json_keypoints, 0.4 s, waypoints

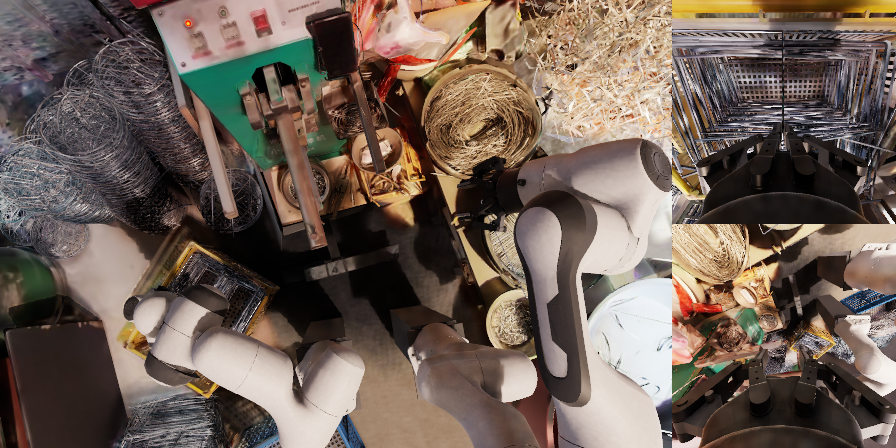R 376 -174 969, 8 43 -90, -98 19 0, 50. L 208 638 243, -14 -20 -97, 77 -64 2, 5. Camera 285 96 1752, 10 -1 -99, -15 -99 0
{"right": {"points": [365.9, -225.5, 1076.9, 409.7, -180.5, 968.9, 341.4, -167.3, 969.1]}, "left": {"points": [225.1, 662.2, 359.4, 217.3, 630.3, 243.3, 198.3, 646.2, 242.8]}}

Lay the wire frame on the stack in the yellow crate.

{"right": {"points": [365.4, -226.4, 1076.4, 409.3, -180.7, 968.6, 340.4, -167.6, 968.9]}, "left": {"points": [222.9, 661.5, 347.5, 216.8, 636.3, 229.9, 201.1, 649.2, 229.7]}}
